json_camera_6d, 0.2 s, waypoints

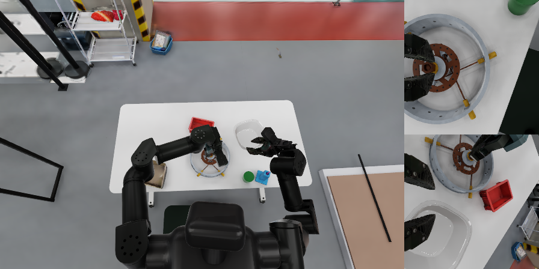R 263 58 1143, -51 -6 86, 63 -70 33, 45. L 54 116 1192, -2 41 91, -93 33 -16, 20. Camera 1227, 2 -41 -91
{"right": {"position": [0.263, 0.058, 1.143], "rotation": [-0.585, -0.707, -0.397, 0.629, -0.705, 0.328], "gripper": 0.045}, "left": {"position": [0.054, 0.116, 1.192], "rotation": [0.366, 0.851, -0.377, -0.931, 0.327, -0.165], "gripper": 0.020}}

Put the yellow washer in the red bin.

{"right": {"position": [0.264, 0.058, 1.142], "rotation": [-0.583, -0.707, -0.400, 0.629, -0.704, 0.328], "gripper": 0.044}, "left": {"position": [0.055, 0.115, 1.192], "rotation": [0.600, 0.733, -0.319, -0.800, 0.542, -0.258], "gripper": 0.000}}
